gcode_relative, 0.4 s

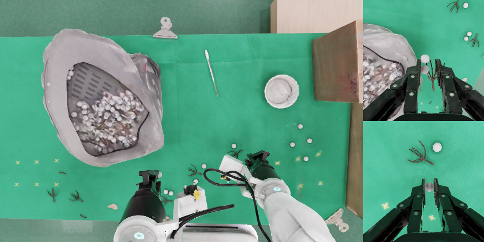R 432 -30 48, 9 3 -100, 94 -32 8, 13. L 425 222 251, 8 5 -100, -98 -18 -9, 23. Camera 625 126 889, -10 6 -99, 2 -100 -6

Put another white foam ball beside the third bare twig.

T1 G91 G1 X-6.6 Y7.6 Z-24.3 A-0.2 B0.2 C3.8 S0.0
T2 G91 G1 X0.0 Y0.0 Z0.0 A0.0 B0.0 C0.0 S2.8
